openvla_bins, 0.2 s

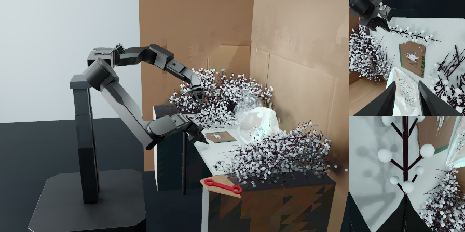R 174 144 1817, 72 64 28, 68 -72 -10, 0. L 157 -72 2011, 25 89 -38, -14 42 90, 34. Camera 787, 0 -94 -34

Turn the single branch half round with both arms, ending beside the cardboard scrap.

129 127 128 129 129 129 51 128 128 128 128 128 128 87
